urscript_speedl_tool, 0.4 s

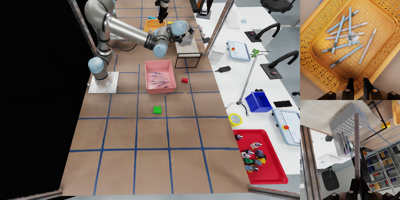R 280 581 961, 39 46 80, -78 -29 55, 7. L 111 779 1377, -10 98 15, 85 1 53, 17. Camera 979, -1 87 49, 100 1 0

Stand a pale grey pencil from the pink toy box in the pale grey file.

speedl(in_tool([-0.116, 0.002, 0.188, 0.02, -0.13, -0.35]), a=5) # right
rq_move(255) # right
speedl(in_tool([0.020, -0.016, 0.158, -0.01, 0.08, -0.01]), a=5) # left
rq_move(205) # left
